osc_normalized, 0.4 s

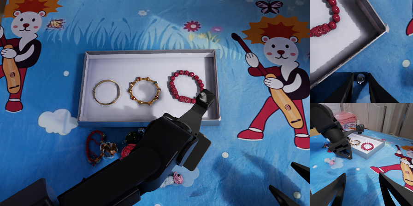R 428 -245 97, 69 70 -18, 71 -70 0, 55. L 517 -79 13, 32 -21 -93, -55 -84 0, 25. Camera 292 -60 681, 42 7 -90, 6 -100 -5

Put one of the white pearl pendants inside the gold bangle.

[0.000, 0.000, 0.000, 0.000, 0.000, 0.000, -0.13, 0.001, -0.002, 0.002, 0.005, -0.011, 0.009, 0.91]
